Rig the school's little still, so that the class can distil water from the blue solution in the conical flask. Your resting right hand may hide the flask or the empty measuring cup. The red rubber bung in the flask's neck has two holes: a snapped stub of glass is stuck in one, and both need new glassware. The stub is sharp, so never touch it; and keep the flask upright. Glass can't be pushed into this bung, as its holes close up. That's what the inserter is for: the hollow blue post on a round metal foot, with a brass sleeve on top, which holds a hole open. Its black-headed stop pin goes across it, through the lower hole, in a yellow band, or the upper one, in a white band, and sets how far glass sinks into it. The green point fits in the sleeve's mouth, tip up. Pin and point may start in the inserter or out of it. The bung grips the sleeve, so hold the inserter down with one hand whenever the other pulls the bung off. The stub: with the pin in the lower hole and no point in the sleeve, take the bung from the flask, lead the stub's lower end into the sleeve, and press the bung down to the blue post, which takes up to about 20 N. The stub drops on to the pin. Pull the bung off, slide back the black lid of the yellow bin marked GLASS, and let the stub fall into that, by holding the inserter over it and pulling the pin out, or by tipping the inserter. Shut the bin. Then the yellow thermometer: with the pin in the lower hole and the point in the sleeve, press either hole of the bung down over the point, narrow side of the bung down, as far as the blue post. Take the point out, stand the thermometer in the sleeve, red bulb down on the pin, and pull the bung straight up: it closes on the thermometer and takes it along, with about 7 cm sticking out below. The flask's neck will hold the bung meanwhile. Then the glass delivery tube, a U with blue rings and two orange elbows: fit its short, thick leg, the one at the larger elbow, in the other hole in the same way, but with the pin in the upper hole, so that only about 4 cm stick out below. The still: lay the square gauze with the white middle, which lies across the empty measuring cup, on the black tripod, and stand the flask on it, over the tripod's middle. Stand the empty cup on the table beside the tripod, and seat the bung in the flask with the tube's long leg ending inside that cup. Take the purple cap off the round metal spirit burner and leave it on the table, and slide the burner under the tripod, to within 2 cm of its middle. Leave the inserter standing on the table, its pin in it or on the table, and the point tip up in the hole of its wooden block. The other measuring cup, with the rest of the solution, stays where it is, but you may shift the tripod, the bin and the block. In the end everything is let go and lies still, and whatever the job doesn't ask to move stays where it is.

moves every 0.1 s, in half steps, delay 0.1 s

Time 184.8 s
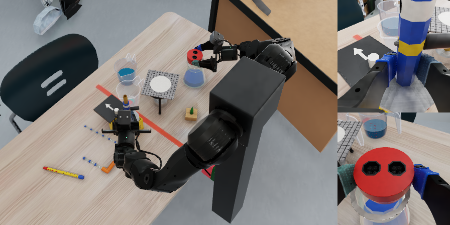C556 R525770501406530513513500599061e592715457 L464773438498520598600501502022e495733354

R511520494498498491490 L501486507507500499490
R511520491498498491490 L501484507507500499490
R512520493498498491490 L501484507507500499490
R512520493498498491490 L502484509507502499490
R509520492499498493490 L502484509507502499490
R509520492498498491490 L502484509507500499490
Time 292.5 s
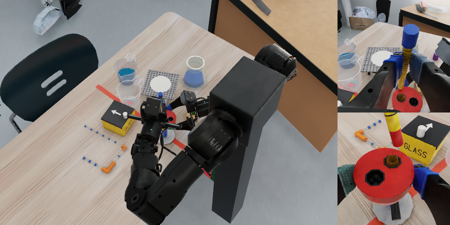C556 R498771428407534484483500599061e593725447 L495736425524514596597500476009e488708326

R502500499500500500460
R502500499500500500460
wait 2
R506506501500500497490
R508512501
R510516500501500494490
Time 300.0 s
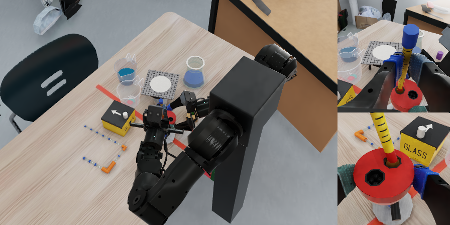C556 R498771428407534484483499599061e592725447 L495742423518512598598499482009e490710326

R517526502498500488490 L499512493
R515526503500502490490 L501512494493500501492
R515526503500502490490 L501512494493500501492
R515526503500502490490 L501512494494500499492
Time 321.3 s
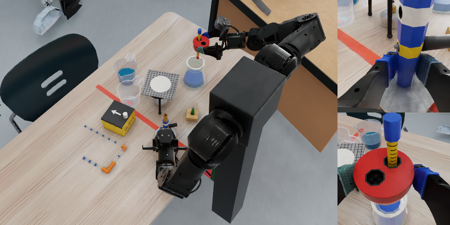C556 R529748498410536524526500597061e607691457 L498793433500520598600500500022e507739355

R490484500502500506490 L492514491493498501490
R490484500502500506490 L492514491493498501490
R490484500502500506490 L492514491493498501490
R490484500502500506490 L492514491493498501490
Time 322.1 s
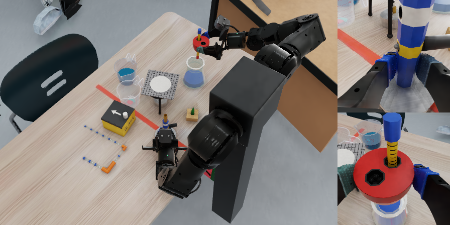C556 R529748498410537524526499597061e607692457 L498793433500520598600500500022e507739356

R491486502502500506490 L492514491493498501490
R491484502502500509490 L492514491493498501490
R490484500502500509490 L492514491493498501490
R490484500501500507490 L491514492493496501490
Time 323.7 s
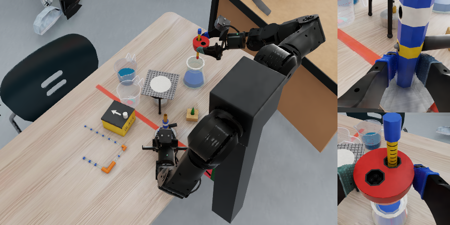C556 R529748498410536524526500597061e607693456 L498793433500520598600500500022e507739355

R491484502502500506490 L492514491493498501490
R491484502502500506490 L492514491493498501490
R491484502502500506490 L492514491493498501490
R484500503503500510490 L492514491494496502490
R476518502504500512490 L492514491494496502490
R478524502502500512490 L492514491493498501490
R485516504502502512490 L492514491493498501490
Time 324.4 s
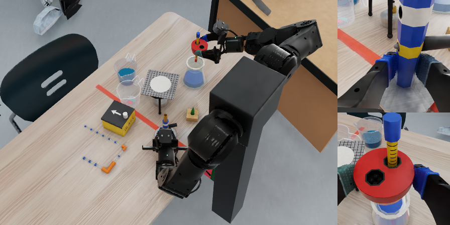C556 R527753497409535524525500597061e606698456 L498793433500520598600500500022e507739356

R489512509502500509490 L492514491493498501490
R485510507501498507490 L492514491493498501490
R486506511503498507490 L492514491493498501490
R486506511503498507490 L492514491493498501490
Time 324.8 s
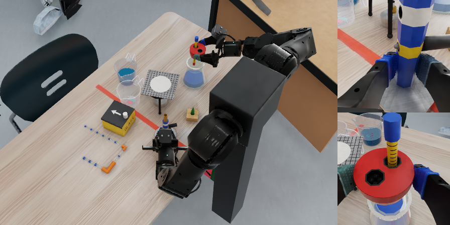C556 R526758498409534523525499597061e604704455 L498793433500520598600500500022e507739356

R488498507501500507490 L492514491493498501490
R488494504501500507490 L491514492493498501490
R490496503502498509490 L492514491493498501490
R491502502502498509490 L492514491493498501490
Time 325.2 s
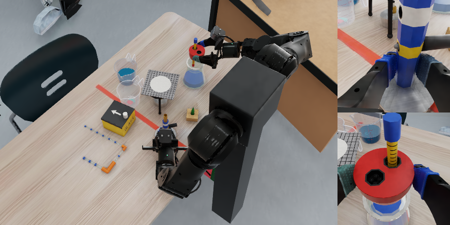C556 R526761499409534522523499597061e602707455 L498793433500520598600500500022e507739356

R490500503501498507490 L492514491493498501490
R488498504501498507490 L492514491493498501490
R488496504502498509490 L492514491493498501490
R491494502503500507490 L492514491493498501490
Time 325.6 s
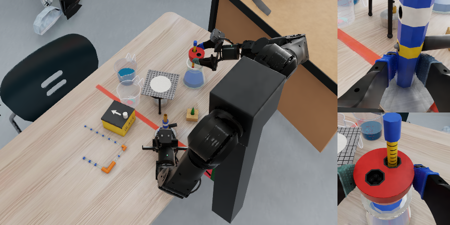C556 R526765499408534521522500598061e601710455 L498793433500520598600500500022e507739356

R490488503503500507490 L491514492494498502490
R490484503502500509490 L492514491493498501490
R490484503501500507490 L492514491493498501490
R490482503501500507490 L492514491491498502490
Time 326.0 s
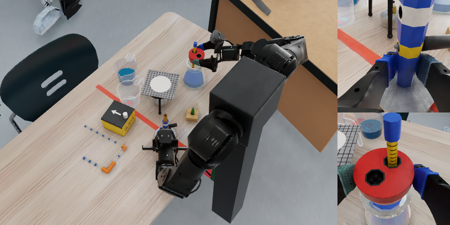C556 R526765499408534521522499598061e601711455 L498793433500520598600500500022e507739356

R490482503501500507490 L491514492493496501490
R490484503501500507490 L492514491493498501490
R490484503501500507490 L494514492493498501490
R490482503503500507490 L492514491493498501490
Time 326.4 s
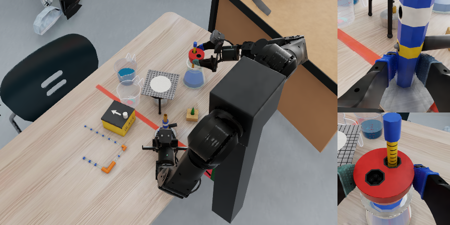C556 R526765499408534520521500598061e601711455 L498793433500520598600500500022e507739356

R491484505502500506490 L492514491493498501490
R493484503501500507490 L492514491493498501490
R491484502501500507490 L492514491493496501490
R491484505503502507490 L492514491493496501490
R491484505503502507490 L492514491493498501490
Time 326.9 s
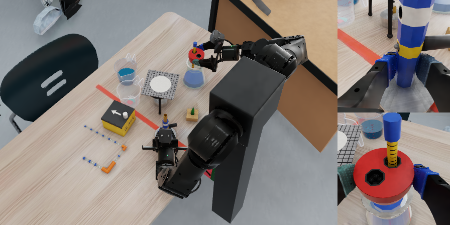C556 R526765499408534521522499598061e600711455 L498793433500520598600500500022e507739356

R491484502501500507490 L494516492493498501490
R491484502501500507490 L492514491493498501490
R491484502501500507490 L492514491493498501490
R491484502501500507490 L492514491493498501490
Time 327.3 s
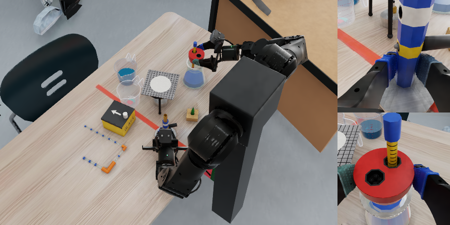C556 R526765499408534520522499598061e600711455 L498793433500520598600500500022e507739356

R491484502501500507490 L492514491493498501490
R493484503501500507490 L492514491493498501490
R493484503502500506490 L492514491493498501490
R490484503503502507490 L492514491493498501490
R490484503502502509490 L492514491491498502490
R491484502501500507490 L492514491493498501490
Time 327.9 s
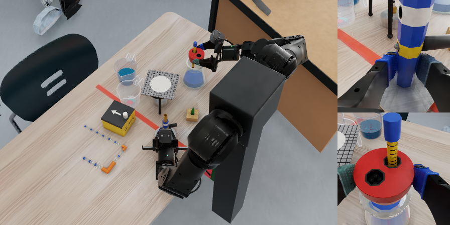C556 R526765499409534521522499597061e600711455 L498793433500520598600500500022e507739356

R491484502501500507490 L492514491493498501490
R491484502501500507490 L492514491494498502490
R491484502501500507490 L492514491494498502490
R491492502501500507490 L492514491493498501490
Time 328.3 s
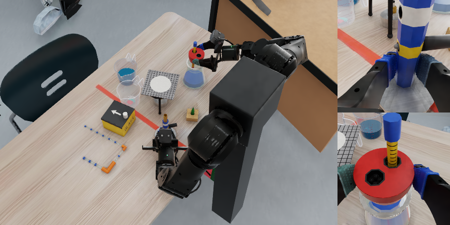C556 R526765499408534521522499598061e600711455 L498793433500520598600500500022e507739356

R491498502501498507490 L492514491493498501490
R490502500501498507490 L492514491493498501490
R488500502502498509490 L492514491493498501490
R488500502502498509490 L492514491493498501490
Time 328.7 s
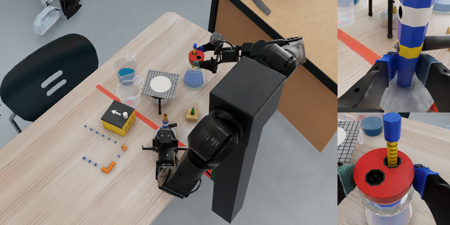C556 R526768498408534519520500598061e599713455 L498793433500520598600500500022e507739356

R490500503501498507490 L492514491493498501490
R491494505501500507490 L492514491493498501490
R489492506502500509490 L492514491493498501490
R488496504502500509490 L492514491493498501490
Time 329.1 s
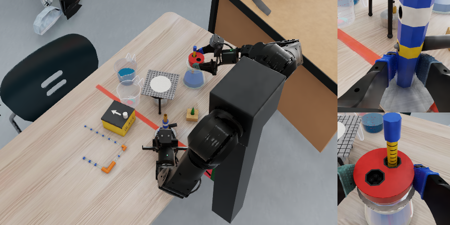C556 R526771499408534518519500598061e597715454 L498793433500520598600500500022e507739356

R488498502501500507490 L491514492493498501490
R488492502501500507490 L492514491493498501490
R490486503501500507490 L492514491493498501490
R490484503502500509490 L492514491493498501490
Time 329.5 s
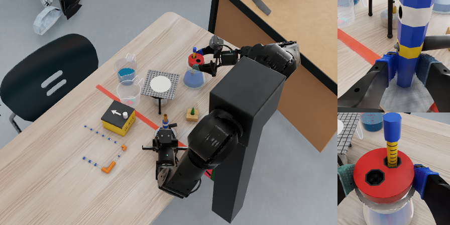C556 R526772499408534518519500598061e596716454 L498793433500520598600500500022e507739356

R488484502502500509490 L492514491493498501490
R488484502501500507490 L492514491493498501490
R488484502501500507490 L492514491493498501490
R490484503501500507490 L492514491493498501490
R490484503501500507490 L492514491493498501490
R490486503502500506490 L492514491493498501490
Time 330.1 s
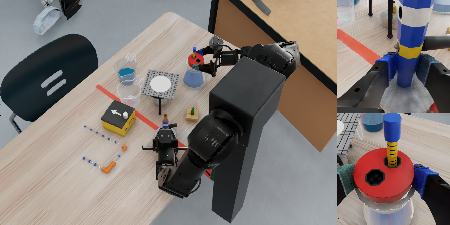C556 R526772498408534518519500598061e596716454 L498793433500520598600500500022e507739356

R490484503502500506490 L492514491493498501490
R490484503501500507490 L492514491493498501490
R490486503501500507490 L492514491493498501490
R490484503502500506490 L492514491493498501490
R490484503502500506490 L492514491493498501490
R491484502501500507490 L492514491493498501490
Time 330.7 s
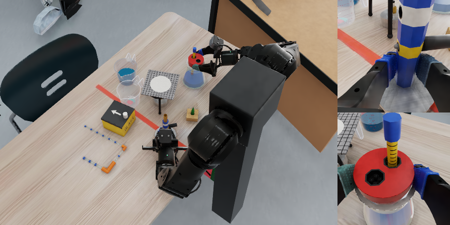C556 R526772498408534518519500598061e596716454 L498793433500520598600500500022e507739356

R490484503501500507490 L492514491493498501490
R490484503501500507490 L492514491493498501490
R491484502501500507490 L492514491493498501490
R491484502502500509490 L492514491493498501490
R490486503501500507490 L492514491493498501490
R491486502502500506490 L492514491493498501490
R490484503502500506490 L492514491493498501490
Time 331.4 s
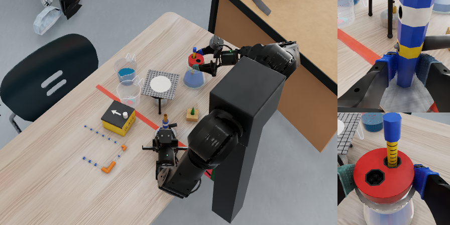C556 R526772499408534518519500598061e596716454 L498793433500520598600500500022e507739356

R491486502501500507490 L492514491493498501490
R490486500501500507490 L492514491493498501490
R490484503501500507490 L491514492493498501490
R491484502501500507517 L492514491493498501490
R491484502501500507517 L492514491493498501490
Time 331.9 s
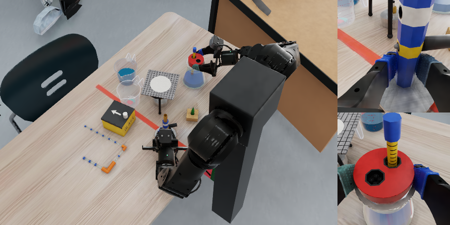C556 R526772499408534518519500598063e596716454 L498793433500520598600500500022e507739356

R491484502501500507514 L491514492493498501490
R491486502502500506500 L492514491493498501490
R520478496502500506500 L492514491493498501490
R546468491501500507500 L492514491493498501490
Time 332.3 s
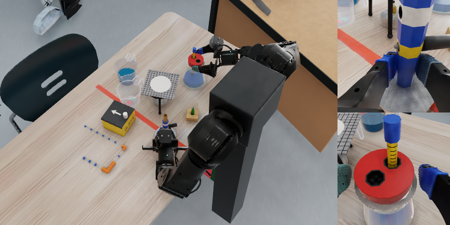C556 R526771498407532517518500598077e597715454 L498793433500520598600500500022e507739356

R551474492 L492514491491498502490
R546472491 L491514492493498501490
R551464487502500506500 L492514491493498501490
R550472488 L492514491494496502490
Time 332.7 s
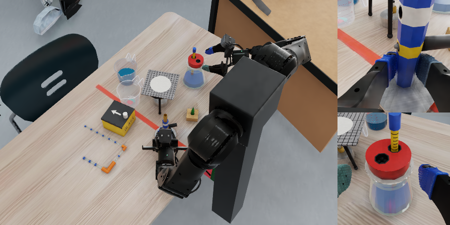C556 R539768495407533517518501598077e603709454 L498793433500520598600500500022e507739356

R515482467504494502500 L492514491493498501490
R485492440501488502500 L492514491493498501490
R480494444498488501500 L492514491493498501490
R477500446500488500500 L492514491493498501490
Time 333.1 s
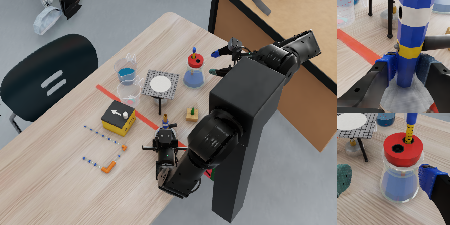C556 R540767487407535513513500599077e607704453 L498793433500520598600500500022e507739356

R472504440500488497500 L492514491493498501490
R469506430499486498500 L492514491494498502490
R469504430500484497500 L492514491494498502490
R467506431500486497500 L492514491493498501490
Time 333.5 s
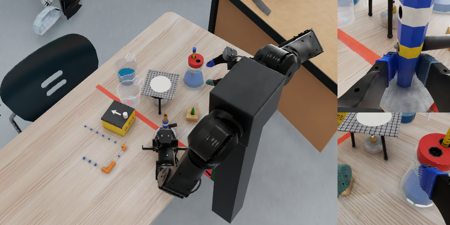C556 R535770475408539505504498600077e608703453 L498793433500519598600500500022e507739356

R467504431499486498500 L492516491493498501490
R467504431499486498500 L492514491491498502490
R465504428497486500500 L492514491491498502490
R465504428497486500500 L492514491493498501490
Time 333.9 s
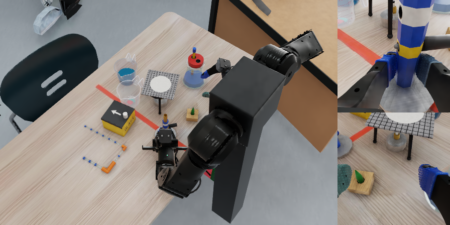C556 R530773462410544496494498600077e607704452 L498793433500520598600500500022e507739356

R463504429497486500500 L492514491493498501490
R462502431499486498500 L492514491493498501490
R460498435500488500500 L492514491493498501490
R460498435498488501500 L492514491493498501490
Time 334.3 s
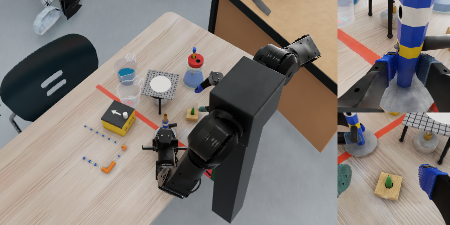C556 R525776449414549487485499599077e606708451 L498793433500520598600500500022e507739356

R458502436498488501500 L492514491493498501490
R461500442498488501500 L492514491493498501490
R471494464498492504500 L492514491494498502490
R469496481499498506500 L492514491494498502490
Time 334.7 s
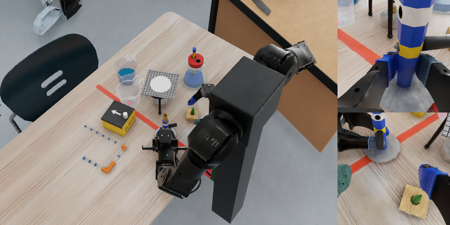C556 R520778438417552480477500597077e604714450 L498793433500520598600500500022e507739356

R466504489 L492514491493498501490
R464504488 L494514492493498501490
R471502493 L494514492493498501490
R473500496 L492514491493498501490
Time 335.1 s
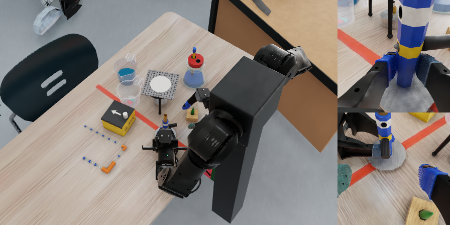C556 R516781435417551480477500597077e602718448 L498793433500520598600500500022e507739356

R477498498499500506500 L494514492493498501490
R479498496 L492514491493498501490
R479498496500498503500 L492514491493498501490
R478498495 L494514492493498501490
